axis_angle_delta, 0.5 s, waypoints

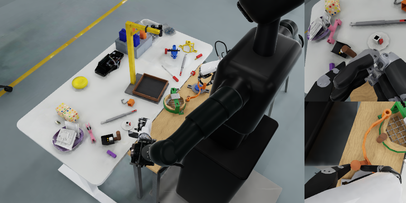R 236 -142 100, -17 47 -86, 92 39 4, 16, tips -15 125 191, -16 169 200, -26 128 150, -48 134 143, -69 139 137. L 345 330 95, 71 22 -67, -12 -90 -41, 33, tips 57 128 192, 60 184 201, 60 135 146, 80 139 136, 101 145 128. Camera -145 775 1143, 40 -48 -78, -77 -64 0

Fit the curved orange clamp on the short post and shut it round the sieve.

right position: 0.1 2.7 -2.3; rotation: -0.19 0.05 0.98 6.7; gripper: 0.0; thumb: 0.0 0.0 0.0; index: 0.0 0.0 0.0
left position: 0.0 0.0 0.0; rotation: 0.68 -0.38 0.63 0.1; gripper: 3.7; thumb: 0.0 0.0 0.0; index: 0.0 0.0 0.0
